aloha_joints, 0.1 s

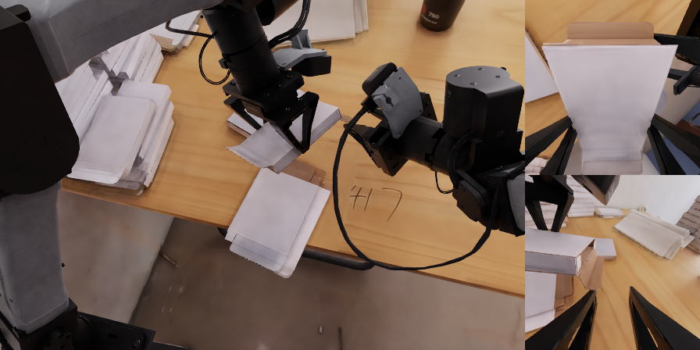R joints 27 106 47 30 -23 -23, 388 -34 90, 54 72 -44, 83 -52 17, 44. L joints -26 123 109 -80 25 10, 327 74 115, -26 -34 -90, -51 -75 43, 87. Camera 40 -10 558, 43 19 -88, 23 -97 -10
[-0.454, 2.151, 1.895, -1.404, 0.431, 0.166, 0.88, 0.478, 1.846, 0.821, 0.527, -0.395, -0.396, 0.45]

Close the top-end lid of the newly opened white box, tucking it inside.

[-0.454, 2.151, 1.895, -1.404, 0.431, 0.166, 0.85, 0.481, 1.841, 0.852, 0.515, -0.450, -0.255, 0.45]
